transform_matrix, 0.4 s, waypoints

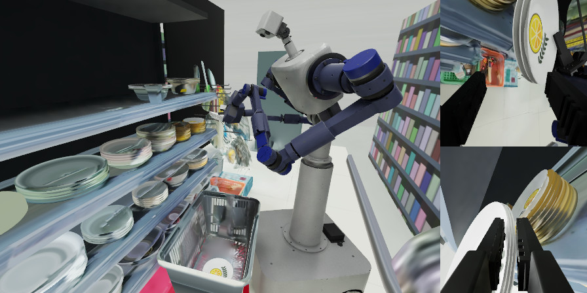R 348 -372 100, 98 20 1, 12 -55 -83, 8. L 331 -201 128, 21 -79 -57, -34 -61 72, 40. Camera 484 982 377, -9 -93 -34, -99 10 0
right matrix: 0.158 0.124 0.980 0.348 -0.812 -0.548 0.200 -0.372 0.562 -0.827 0.014 0.100; gripper: 0.008
left matrix: 0.918 -0.336 0.211 0.331 -0.040 -0.607 -0.793 -0.201 0.394 0.720 -0.571 0.128; gripper: 0.040

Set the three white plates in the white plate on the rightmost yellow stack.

right matrix: 0.163 0.073 0.984 0.448 -0.833 -0.524 0.177 -0.401 0.529 -0.848 -0.025 0.105; gripper: 0.000
left matrix: 0.992 -0.091 0.089 0.329 0.015 -0.612 -0.791 -0.095 0.127 0.786 -0.605 0.097
